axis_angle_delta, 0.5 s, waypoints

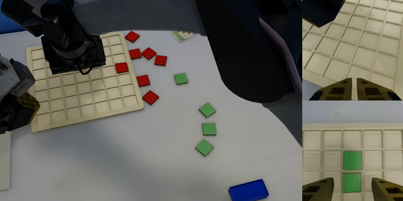R 421 119 31, 50 0 -87, -2 -100 0, 42. L 341 218 19, 27 -73 -63, -95 -32 -3, 4. Camera -40 95 546, 53 -15 -84, -27 -96 0

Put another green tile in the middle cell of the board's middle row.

right position: -7.5 -7.5 3.4; rotation: 0.61 -0.25 -0.75 7.2; gripper: 5.1
left position: -1.0 0.3 -1.3; rotation: 0.50 0.86 0.12 4.0
